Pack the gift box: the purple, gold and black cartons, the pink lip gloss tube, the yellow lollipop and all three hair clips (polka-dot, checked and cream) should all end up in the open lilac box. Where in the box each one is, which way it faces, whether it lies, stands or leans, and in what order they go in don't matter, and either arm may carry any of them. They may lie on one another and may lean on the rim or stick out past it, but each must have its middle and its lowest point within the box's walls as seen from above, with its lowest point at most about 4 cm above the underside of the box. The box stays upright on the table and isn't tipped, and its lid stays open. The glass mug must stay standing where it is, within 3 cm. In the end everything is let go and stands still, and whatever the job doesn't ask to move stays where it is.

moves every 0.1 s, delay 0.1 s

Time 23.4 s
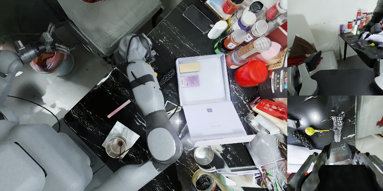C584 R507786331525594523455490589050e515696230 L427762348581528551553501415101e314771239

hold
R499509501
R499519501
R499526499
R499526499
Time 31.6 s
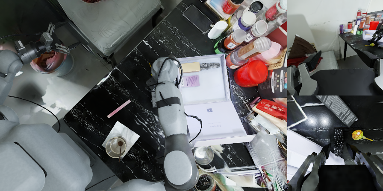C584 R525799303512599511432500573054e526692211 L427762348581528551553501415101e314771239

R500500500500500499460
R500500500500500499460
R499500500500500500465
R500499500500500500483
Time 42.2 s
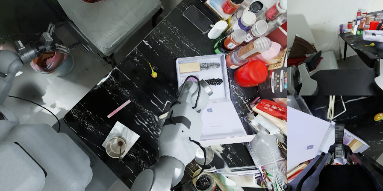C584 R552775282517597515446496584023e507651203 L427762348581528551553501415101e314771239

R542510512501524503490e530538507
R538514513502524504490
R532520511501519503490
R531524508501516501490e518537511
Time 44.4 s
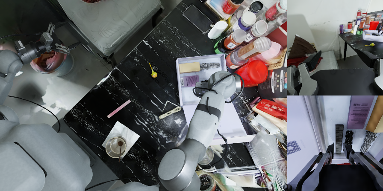C584 R576789285515599507491494599031e522677209 L427762348581528551553501415101e314771239

R446463495499493500500
R434475485497488500500
R433482479497487500500
R438486466497486500500
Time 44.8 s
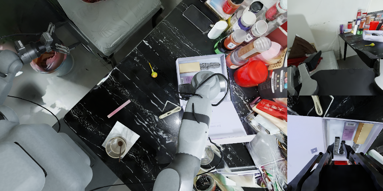C584 R555775282515599507480496598031e519663199 L427762348581528551553501415101e314771239

R443485459497485500500e494477454
R453494457498488500500e498486456
R458503460498490500500
R471516470498493500500
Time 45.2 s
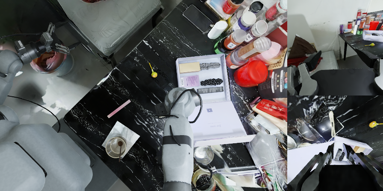C584 R535772267515599507463499593031e516655184 L427762348581528551553501415101e314771239

R483525482499495500500
R492523490
R495516494
R499507499
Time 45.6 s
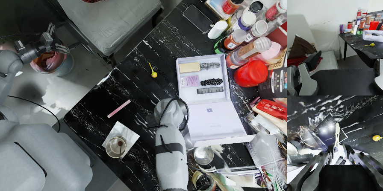C584 R529779261515599507457500590031e517655180 L427762348581528551553501415101e314771239

R500503499
hold
hold
hold
R500509499500500500513
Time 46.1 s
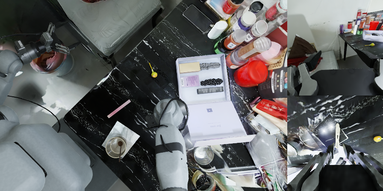C584 R528780260514599507457500590031e518656180 L427762348581528551553501415101e314771239

R500517499500500500513
R498526497499500500509
R498531498
R497529497
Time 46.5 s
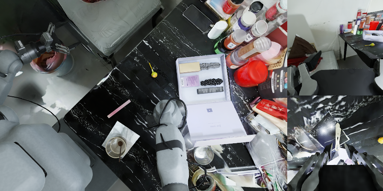C584 R529788261515599507458500591043e519658183 L427762348581528551553501415101e314771239

R498524497
R499515499
R499509499
R500503500
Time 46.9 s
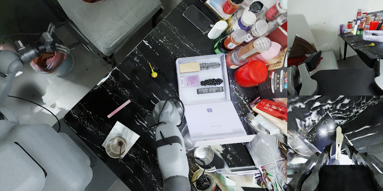C584 R528796260515599507457500591043e521662187 L427762348581528551553501415101e314771239

hold
hold
hold
R500500500500500500460
R500500500500500500460
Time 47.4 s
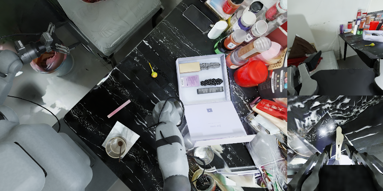C584 R528797260515599507458500591037e522662187 L427762348581528551553501415101e314771239

R500500500500500500469
R500500500500500500480
R500500500500500500480
R500500500500500500480
R498492500
R495483500
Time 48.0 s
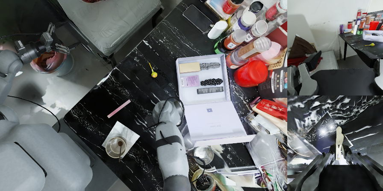C584 R528796260515599506458500591020e521662187 L427762348581528551553501415101e314771239

R493463508
R492448516
R503450540502503499490
R512461556503506498490
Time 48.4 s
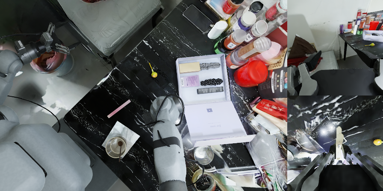C584 R526782264514599506459501591020e517657186 L427762348581528551553501415101e314771239

R523476562503508498490
R529486563503509499490e501519543
R542490556503510499490e505527539
R549490550503510499490
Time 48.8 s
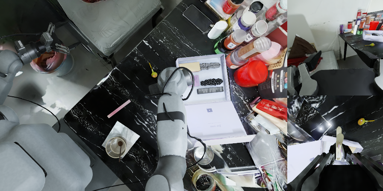C584 R535773288517598507469499595020e515659201 L427762348581528551553501415101e314771239

R559490538503511498490
R564490529504511498490
R565501519503510499490e509537521
R563513515502509499490e509544524
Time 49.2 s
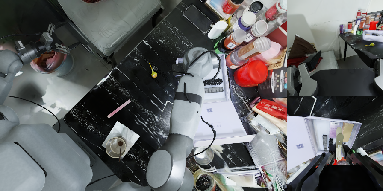C584 R558769302520598508482496598020e516670214 L427762348581528551553501415101e314771239

R546530511502507499490
R533537508502506499490
R519539503500503500490
R513536501
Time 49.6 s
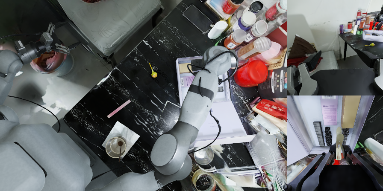C584 R575781306522597509490493599020e518686222 L427762348581528551553501415101e314771239

R507529500
R504524499e505520500
R502515500e505515498
R499511501
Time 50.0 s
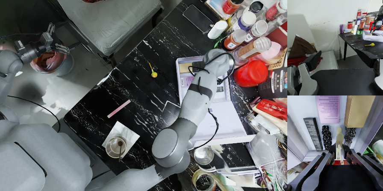C584 R578792306523597508490494599020e519694225 L427762348581528551553501415101e314771239

R501504499
hold
hold
hold
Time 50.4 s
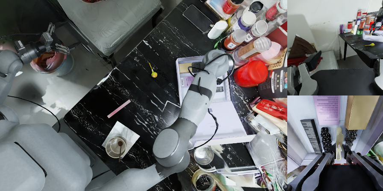C584 R578794306522597508491494599020e519696225 L427762348581528551553501415101e314771239

hold
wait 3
R500499500500500500514
R500499500500500500509
R500493500500500500506
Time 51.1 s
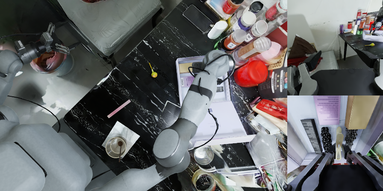C584 R578794306522597508491494599025e519696224 L427762348581528551553501415101e314771239

R499487500
R491473499
R483463497
R463464494500497501500e507467474
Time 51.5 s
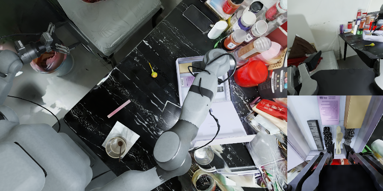C584 R576787305522597508491494599028e520691222 L427762348581528551553501415101e314771239

R445471491499495502500e506466470
R431486490498491504500
R428495489497489504500
R430504484496489504500
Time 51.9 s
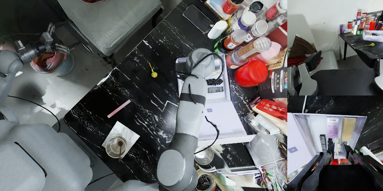C584 R555776302519598508485495599028e522679212 L427762348581528551553501415100e314771239

R431506483496489504500
R432506480496488505500
R432506479496487505500
R435505476496488504500
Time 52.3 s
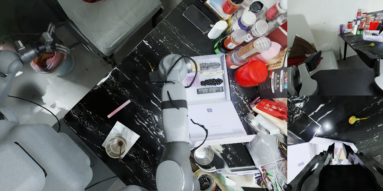C584 R528778295512599506470498595028e521673207 L427762348581528551553501415100e314771239

R435506473495488504500
R437505470495488504500
R438506468495488503500e493487499
R440506466495488503500e492487501
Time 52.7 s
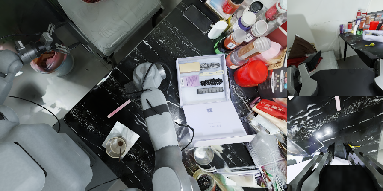C584 R502781285506600501455502589028e520669205 L427762348581528551553501415100e314771239

R441506464495489503500
R447507467496492502500
R452508471497493501500
R463509477498495501500
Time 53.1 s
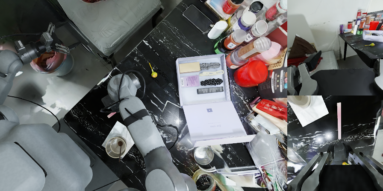C584 R480783272503600496444505583028e517665206 L427762348581528551553501415100e314771239

R470509481498496501500
R481509487
R488509492e504511505
R495505496e505510502
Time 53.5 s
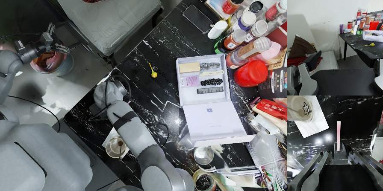C584 R470786266503600495440506580028e516665209 L427762348581528551553501415100e314771239

R496502497
hold
hold
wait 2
R500507499500500500510
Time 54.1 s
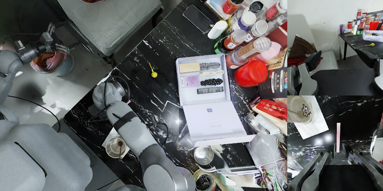C584 R469787265503600495440506580028e517667210 L427762348581528551553501415100e314771239

R500513499500500500510
R500520498499499500507
R500523499
R500521500e508521507
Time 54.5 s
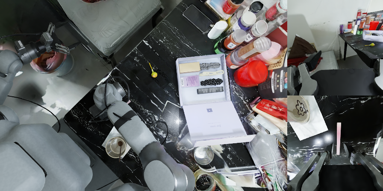C584 R469793265503600495439506579037e517670211 L427762348581528551553501415100e314771239

R500517500e509522504
R498511500
R500507500
R501503501
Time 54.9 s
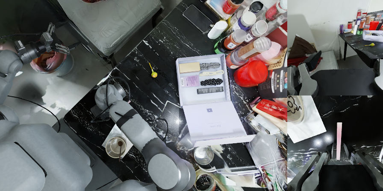C584 R468799265503600494439506579037e519676214 L427762348581528551553501415100e314771239

hold
hold
hold
R500501501500500500462
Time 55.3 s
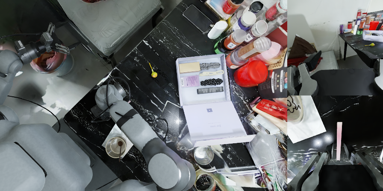C584 R469799265503600494439506579037e520676214 L427762348581528551553501415100e314771239

R500501501500500500462
R500500500500500500475
R500500500500500500488
R500500500500500500488
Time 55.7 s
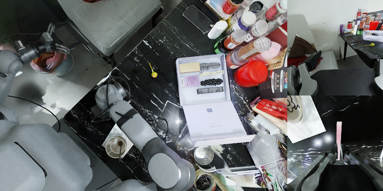C584 R469799265503600494439506579012e520676213 L427762348581528551553501415100e314771239

R500500500500500500488
R503492500
R505485501
R522474504501503500490
R538468507501504500490
R554471511502507499490
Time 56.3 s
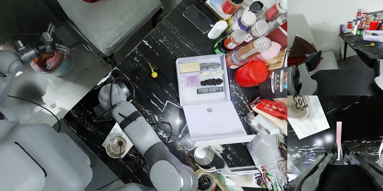C584 R474792265502600494440506580013e521674208 L427762348581528551553501415100e314771239

R560477511502509499490
R565483510502510499490
R566485511502511499490
R566487510502512499490e501493485
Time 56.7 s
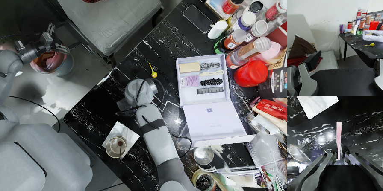C584 R498784269502600496450505586013e525671196 L427762348581528551553501415100e314771239

R566487511502512499490e498492490
R567486511502512498490
R567486510502513499490
R566487509501513499490
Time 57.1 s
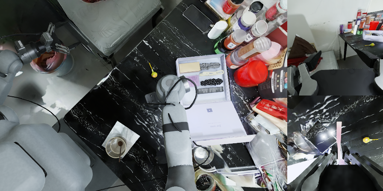C584 R525779273503600498464503593013e525670192 L427762348581528551553501415100e314771239

R567488509501513499490e498500509
R566490510502511499490e496500515
R569490510502511498490
R564502508501510498490
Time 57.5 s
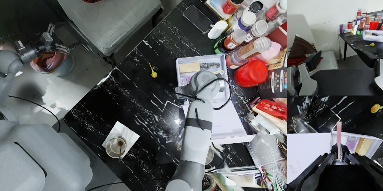C584 R551774277504600499479502598013e525672195 L427762348581528551553501415100e314771239

R558515507501508499490
R544528504500506499490
R534534502500505499490
R519534501
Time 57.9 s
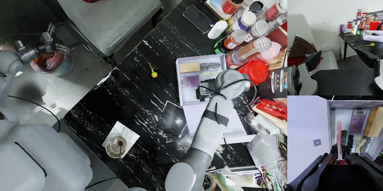C584 R572781279506600500489501599013e527681203 L427762348581528551553501415100e314771239

R512532499
R507526499
R503522499
R502514500
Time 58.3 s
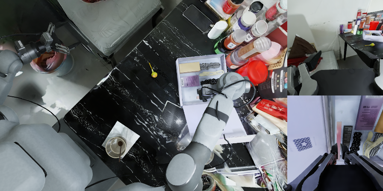C584 R577793279506600500490501600013e527689207 L427762348581528551553501415100e314771239

R501509500
R500504500
hold
hold
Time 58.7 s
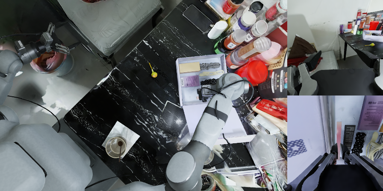C584 R577797279506600500490501600012e528691208 L427762348581528551553501415100e314771239

hold
hold
R500500500500500500514
R500500500500500500509
R500494500500500500506
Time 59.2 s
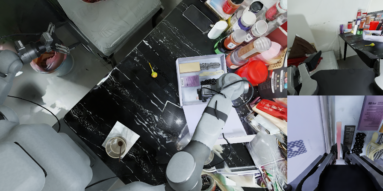C584 R577797279506600500490501600017e528691208 L427762348581528551553501415100e314771239

R499488501
R489474505500500501500
R480465508501500502500
R464462514501501505500
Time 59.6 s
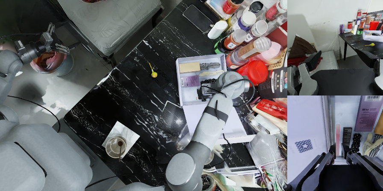C584 R574790280505600499491501600021e527688207 L427762348581528551553501415100e314771239

R451465515500502508500
R441472515500503511500
R438477513501504514500
R438482506501502516500e496487498
